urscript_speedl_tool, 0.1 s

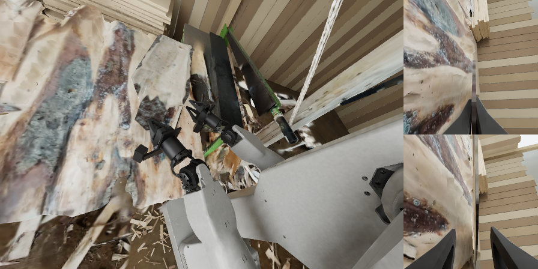R 128 442 421, -86 6 51, 6 -98 21, 35. L -8 400 265, -66 12 74, 6 -98 21, 4. Camera 885, 33 79 51, 92 -38 0

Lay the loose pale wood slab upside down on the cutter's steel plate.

speedl(in_tool([0.005, -0.003, 0.060, 0.01, -0.02, 0.01]), a=5) # right
rq_move(154) # right
speedl(in_tool([0.000, 0.000, 0.000, 0.00, 0.00, 0.00]), a=5) # left
rq_move(255) # left
